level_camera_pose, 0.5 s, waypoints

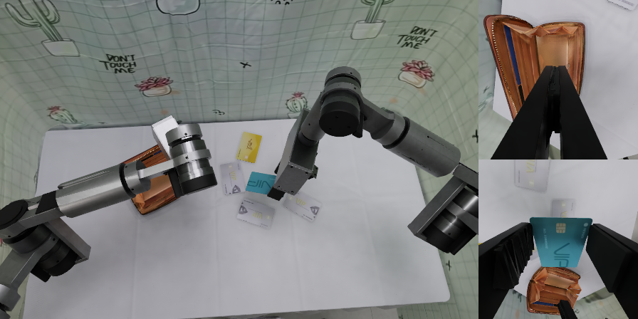R 86 686 236, -22 96 -18, -30 -25 -92, 53. L -140 709 282, -20 96 22, 51 29 -81, 0. Camera 832, 0 92 39, 100 0 0
R522672309478596482470475408053 L465677321480596522551529419000

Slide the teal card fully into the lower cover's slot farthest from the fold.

R521666307473593475488471405049
